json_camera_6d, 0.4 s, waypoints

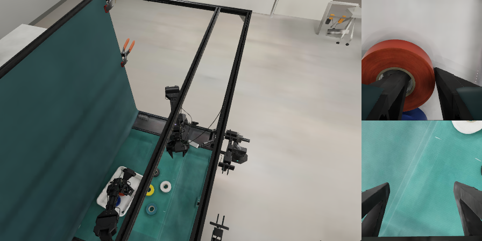R -20 232 1370, 4 86 51, -99 11 -12, 65. L -386 495 1428, 0 57 82, 90 35 -24, 24. Camera 1459, 0 -58 -82
{"right": {"position": [-0.020, 0.232, 1.370], "rotation": [0.166, 0.497, -0.852, -0.986, 0.115, -0.125], "gripper": 0.065}, "left": {"position": [-0.386, 0.495, 1.428], "rotation": [0.428, -0.740, 0.520, 0.904, 0.351, -0.245], "gripper": 0.024}}

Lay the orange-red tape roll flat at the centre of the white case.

{"right": {"position": [-0.020, 0.232, 1.370], "rotation": [0.167, 0.497, -0.852, -0.985, 0.115, -0.125], "gripper": 0.065}, "left": {"position": [-0.388, 0.489, 1.423], "rotation": [0.428, -0.750, 0.503, 0.904, 0.358, -0.235], "gripper": 0.036}}
